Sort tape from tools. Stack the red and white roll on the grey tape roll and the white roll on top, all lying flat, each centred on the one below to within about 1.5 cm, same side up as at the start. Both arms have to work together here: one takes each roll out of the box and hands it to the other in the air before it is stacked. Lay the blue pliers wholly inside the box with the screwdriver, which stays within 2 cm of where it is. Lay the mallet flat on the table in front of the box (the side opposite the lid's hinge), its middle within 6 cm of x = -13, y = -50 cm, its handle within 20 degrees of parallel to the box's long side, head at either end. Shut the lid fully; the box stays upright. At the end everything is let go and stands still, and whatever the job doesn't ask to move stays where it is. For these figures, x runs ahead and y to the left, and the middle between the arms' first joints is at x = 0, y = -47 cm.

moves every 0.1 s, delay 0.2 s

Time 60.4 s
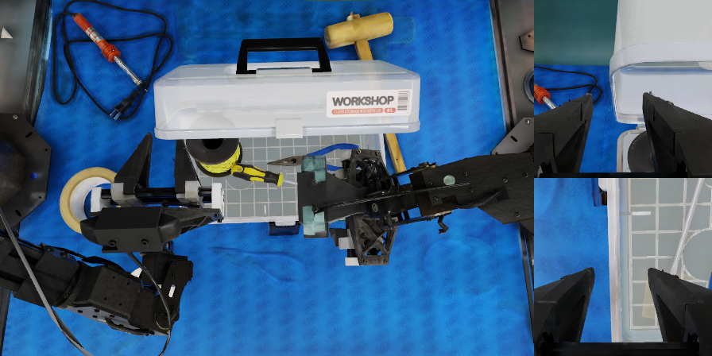C578 R527647270469595499499501600036 L469619290497513599600500503029

R519480493500507501500 L506461494479499498500
R518486493500505500500 L505467502483499497500
R526490493500506499500 L505466506482499497500
R533492495501509498500 L506463507480500498500
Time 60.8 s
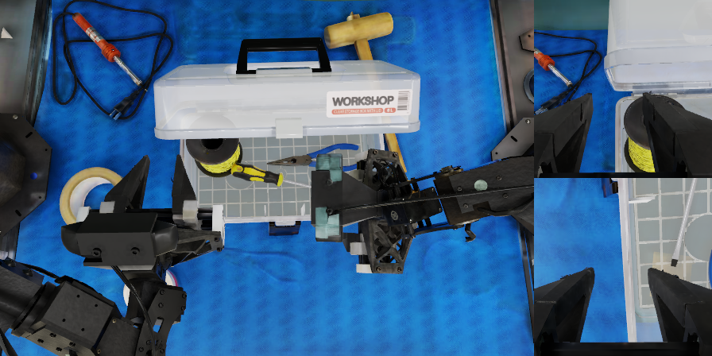C578 R530640268469595500504501600036 L471611283497534594600502503029

R528493495501506499500 L505468506484500497500
R530494495501506498500 L506472511483499496500
R535494497501509497500 L508473515480499497500
R538493498502511497500 L511476525477499497500
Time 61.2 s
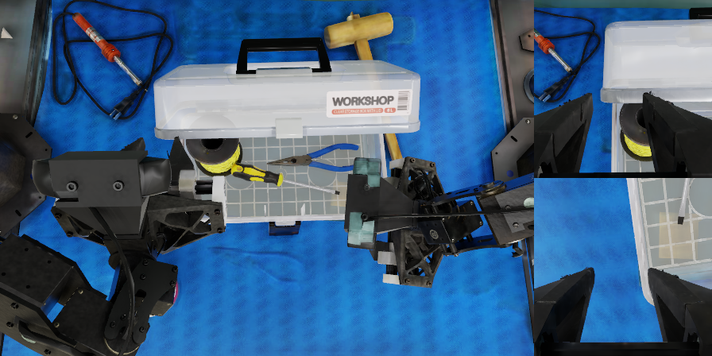C578 R539637265471596503513501599036 L472601285496552586600502503029

R538493500502511497500 L512481531476499496500
R534494507502511497500 L512488536476499496500
R532495511502512496500 L512492538476499496500
R528496517502513496500 L513494539476499496500
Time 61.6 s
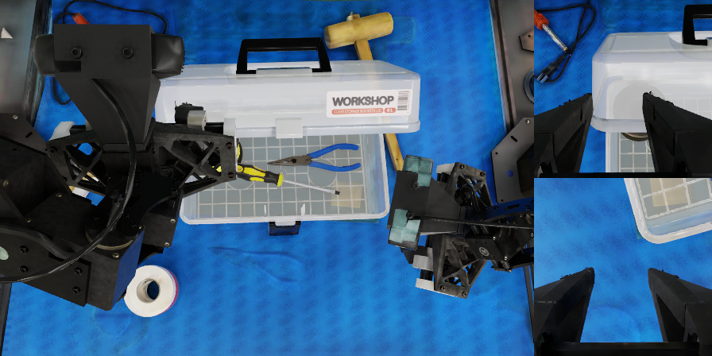C578 R551634264474596507527500596036 L476595293495572569600503504029

R526497520502513496500 L513494538476500496500
R517499515502508497500 L509493524484500496500
R515500520502509497500 L508500521484499496500
R515500527502512496500 L510508520481501496500
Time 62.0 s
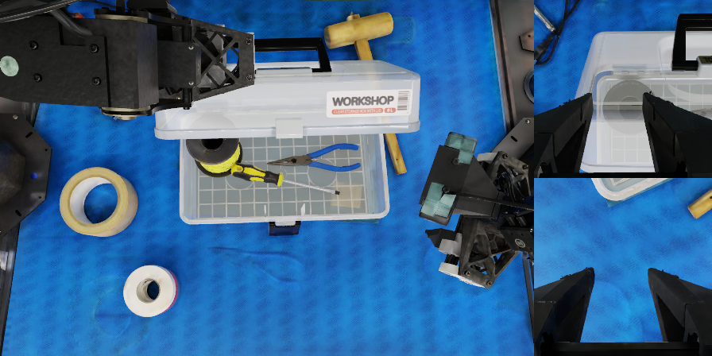C578 R560632268479597512541498591036 L479595307494588546600504505029

R517500534502515496500 L509521522478500496500
R517500536502515495500 L506531521477498497500
R512501525502511496500 L504524510485499498500
R512501525501511496500 L503525503487500499500
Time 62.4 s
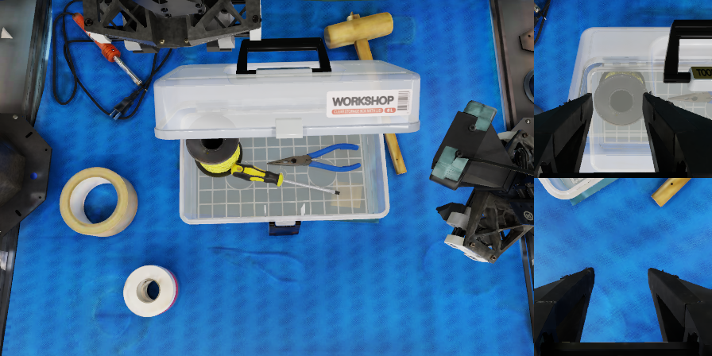C578 R564630276483597515552495585036 L481599314497597524600502505029

R514501528502511496500 L503529498485501499500
R516500535502515495500 L503523486489501499500
R516500536502515495500 L502513476494499499500
R516500535502514495500 L504507463
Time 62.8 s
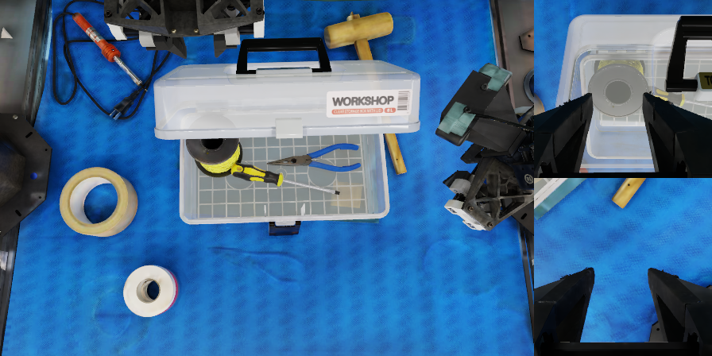C578 R567630283488598517562494579036 L481606315497600509600502504029

R516500534501514495500 L505504455
R513501524501510496500 L503501466
R513501524501510496500 L503503464499502497500
R513501526501511495500 L503506461499501497500
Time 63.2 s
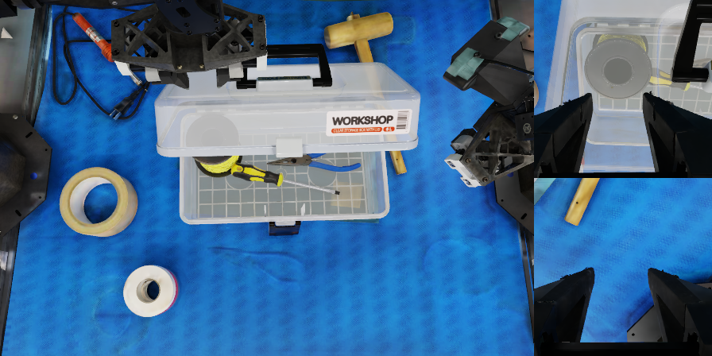C578 R572628296495598521575490565036 L482611305496600505600504506029

R512501523501510496500 L502505467499502498500
R509501523501510496500 L502509466499502498500
R507501525501509496500 L502514466
R505501522501508497500 L502512471
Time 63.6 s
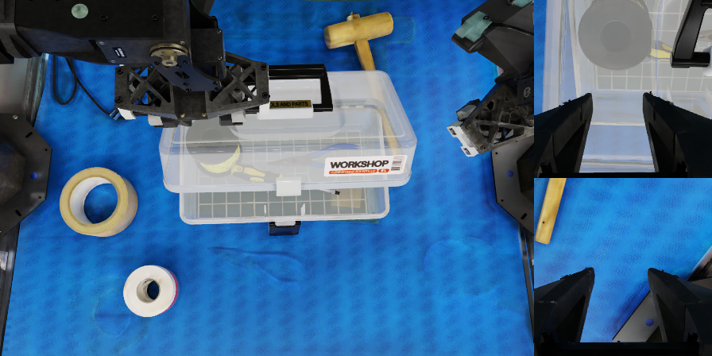C578 R575628303500598521582487557036 L483613296496600505600504505029

R502502524501508497500 L502515471
R498502526501508497500 L502521470
R498502521501507497500 L502519477
R495504523501507497500 L501518480
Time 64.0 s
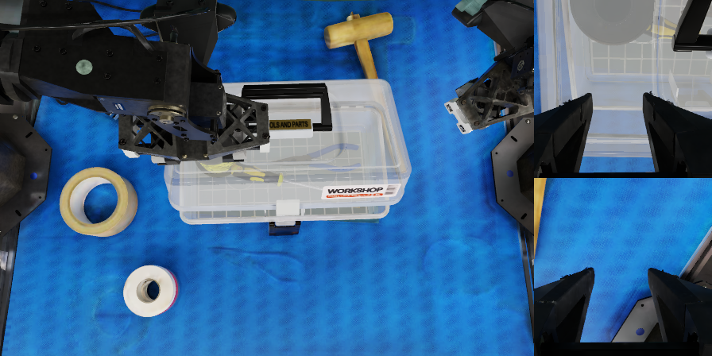C578 R577628311506597522586484548036 L483619286498600505600502506029

R490506525501507498500 L501519484
R485509530501508498500 L501521486
R481511531501507498500 L501520486
R476513531501506498500 L500514491
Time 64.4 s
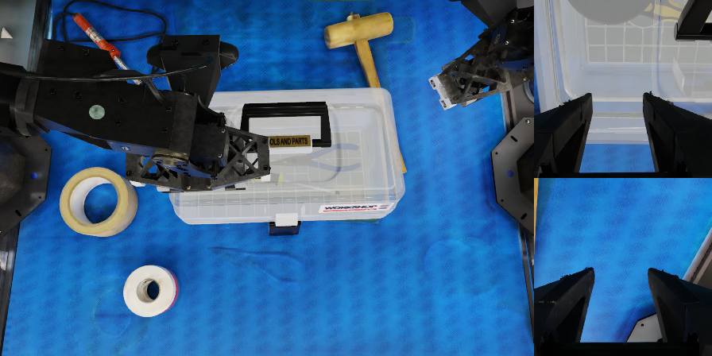C578 R574630318510597522590482540036 L483624279498600505600502505029

R473514530501506499500 L500508494
R483510520501504499500 L501504497
R482510520501504499506 L501503497
R478512524501505499506 L500503497
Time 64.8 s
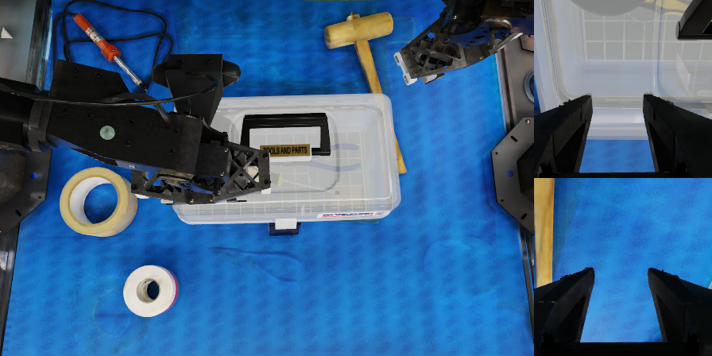C578 R566635328513597521592480535036 L483628277498600505600502505029

R484509520501504499500 L500502497
R483509521501504500500 L500502497
R480510523501504499500 L500502498
R484508519501504500500 L500502498
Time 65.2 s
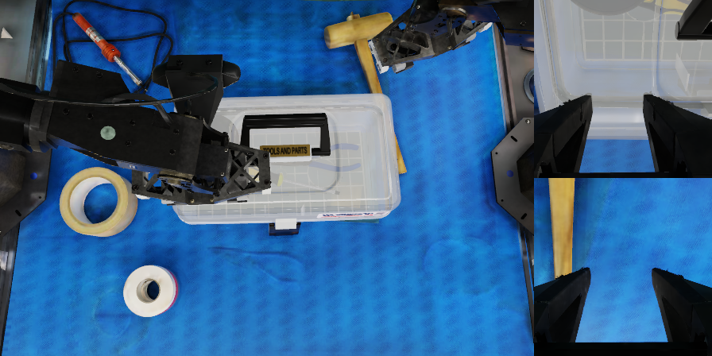C578 R559638333515597521592479532042 L484628277498600504600501505029

R486507518501504500500 L500502498
R486506517501504500500 L500502498
R487506517501504499500 L500502498
R490505515501503499500 L500502498
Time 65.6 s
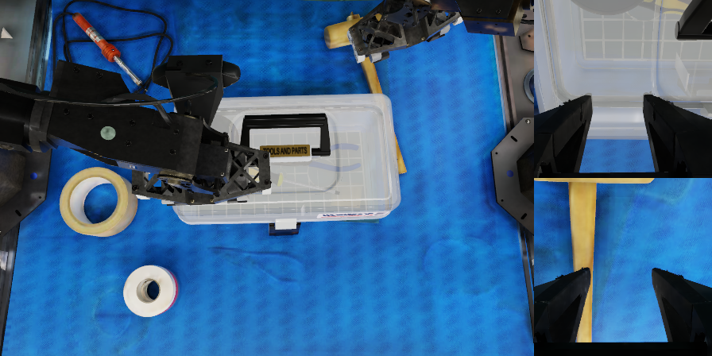C578 R552642339516596521593478529042 L484628277498600504600501505029

R494503512 L500502498
R496502511 L500502498
R496501510500503500500 L500502498
R496501510 L500502498
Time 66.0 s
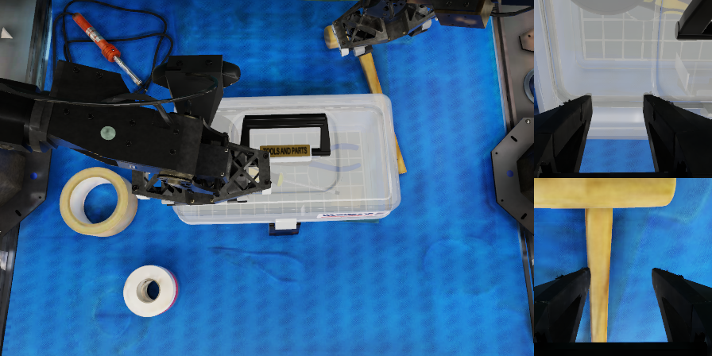C578 R548644342517596521593477527042 L484628277498600504600501505029

R496501510 L500502498
R496501509 L500502498
R496501508 L500502498
R499499507 L500502498
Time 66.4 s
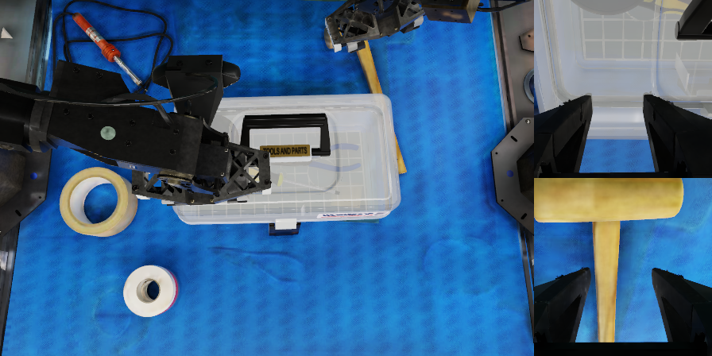C578 R546645344518596520594477526042 L484628277498600504600501505029

R500498506 L500502498
R501497505 L500502498
R502497505 L500502498
R502498504 L500502498
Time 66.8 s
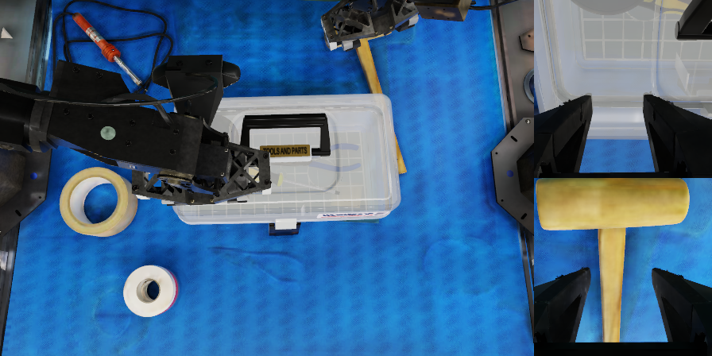C578 R545646345518596520594477526042 L484628277498600504600501505029

R502498504 L500502498
R502498504 L500502498
R501498502 L500502498
L500502498
L500502498
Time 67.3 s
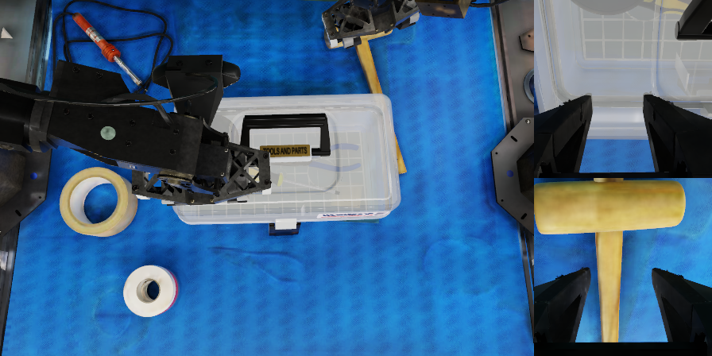C578 R545646346518596520594477525042 L484628277498600504600501505029

L500502498
R502508500501501500500 L500493498
R503517499 L500484498
R504525498 L493474504
R506529496 L487467510
R505526496 L479467517
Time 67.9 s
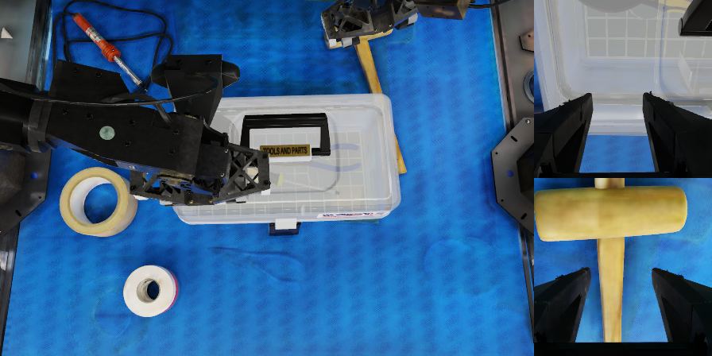C578 R545647347517596522595478524042 L483627277497600504600503505029

R505523496 L474473525
R505521496 L469479529
R506515497 L477486521
R505515497 L477487520
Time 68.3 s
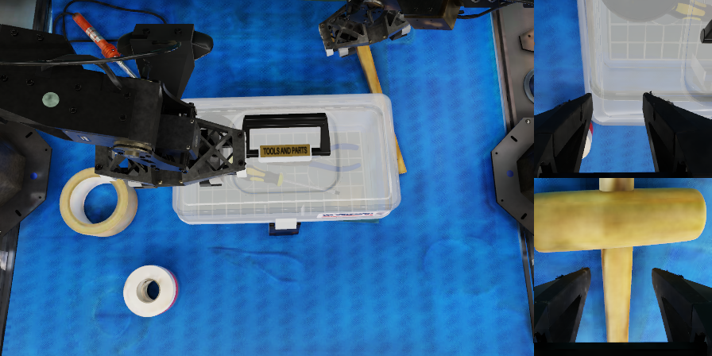C578 R545654347517596522595478524042 L477620280497600504600503504029

R505516496 L475488520
R506517496 L474487522
R506514496 L477488520
R505511496 L484491514
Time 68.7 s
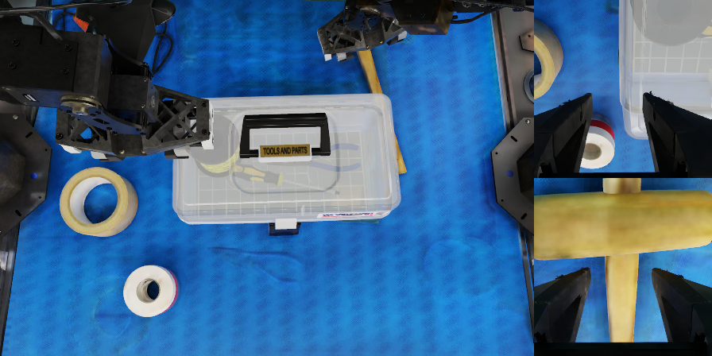C578 R545658347517596522595478524042 L467616288498600504600502504029

R505508496 L487493511
R506507496 L488493511
R506506496 L489493510
R505506496 L491494510
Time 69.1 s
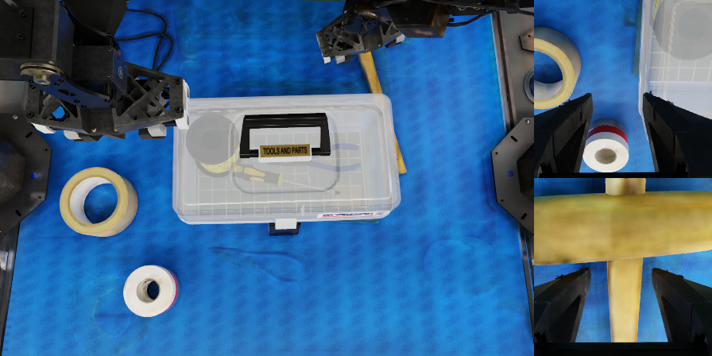C578 R545660347517596522595478524042 L461614292498600504600502505029

R505506496 L492495508
R504504497 L492496508
R503503498 L492495508
R502501499 L492495508
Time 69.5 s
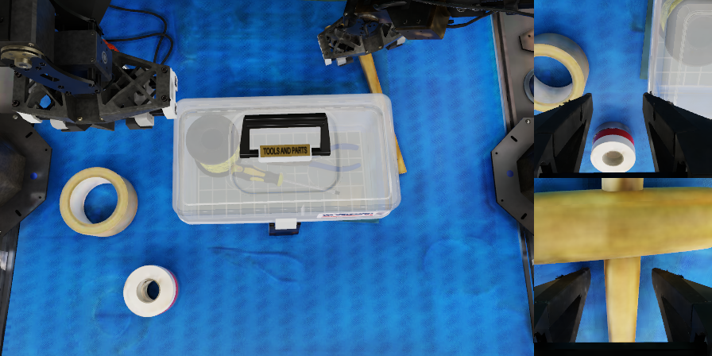C578 R546661346518596521594477523042 L459612294498600504600502505029

L495496506
L497497505
L498497503
L498497503
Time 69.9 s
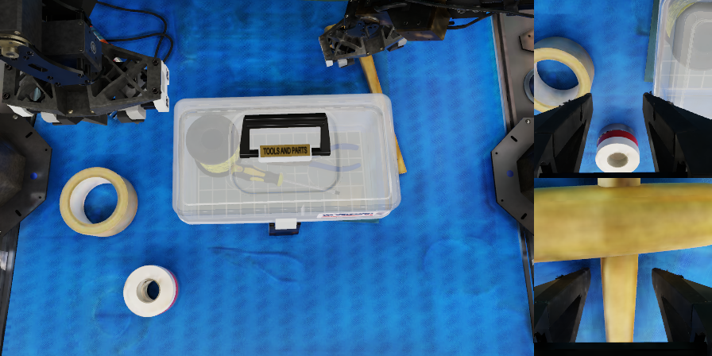C578 R546661346518596521594477523042 L457612296498600504600502505029

L499497503
L499498503
L499498503
L499498502
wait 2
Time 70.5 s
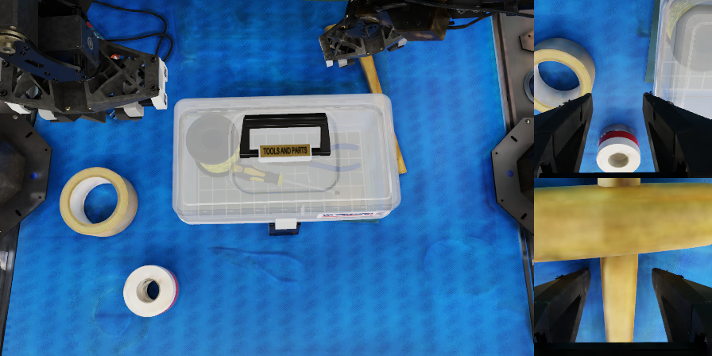C578 R546661346518596521594477523042 L456611296498600504600502505029

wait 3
R500501500500500500460
R499500500500500500460
R499500500500500500473
R500500500500500500479
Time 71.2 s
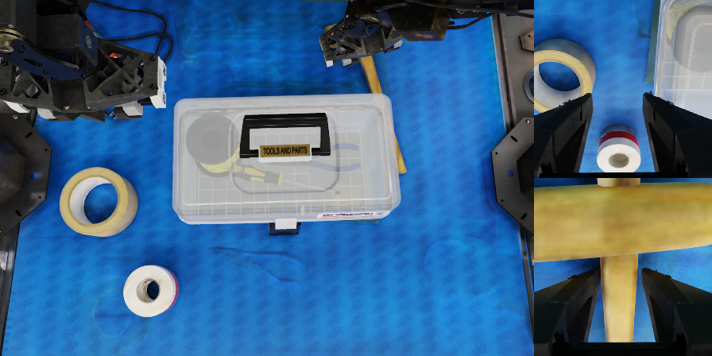C578 R546661346518596521594477523028 L456611297498600504600502505029

R500500500500500500479
R500500500500500500479
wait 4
R500486501
R500472501
R499449503
R496432506501500503490
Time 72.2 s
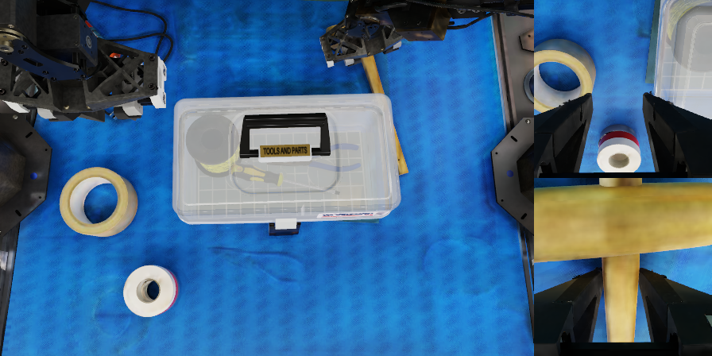C578 R547661345520596520594475523022 L456611297498600504600502505029

R495424507502500503490
R496423507502500503490
R496425505502500503490
R496426503502499503490
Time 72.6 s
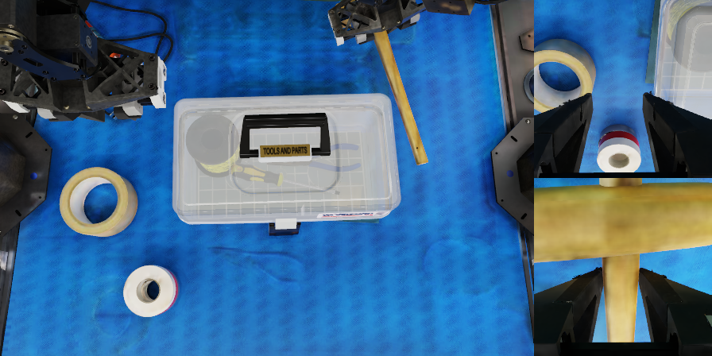C578 R548641346521596519594475524022 L456611297498600504600502505029

R492434495502496503490
R488442487502493503490
R481458476501489503490
R476470467501486503490
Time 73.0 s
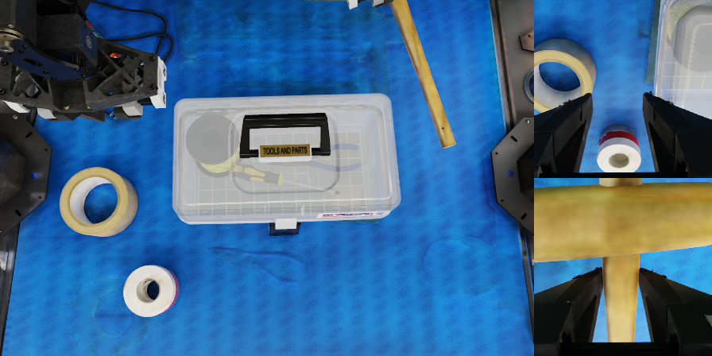C578 R548622346521596519594475524022 L456611297498600504600502505029

R478478469501487503490
R478483469502486504490
R478487468502485504490
R476489464501484503490
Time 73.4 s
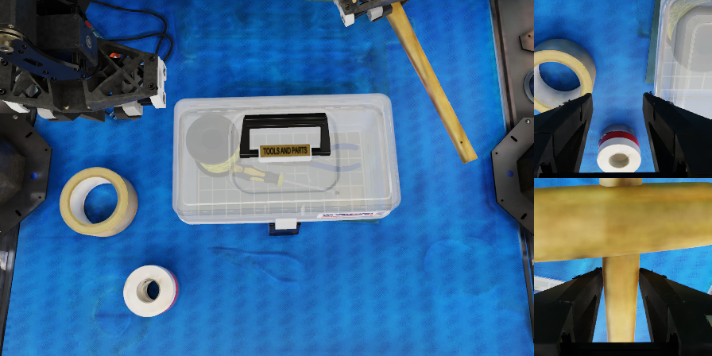C578 R542613335518596521589475538022 L456611297498600504600502505029

R482491473501488502490
R482491472501489503490
R479491470501487503490
R476491464501485503490
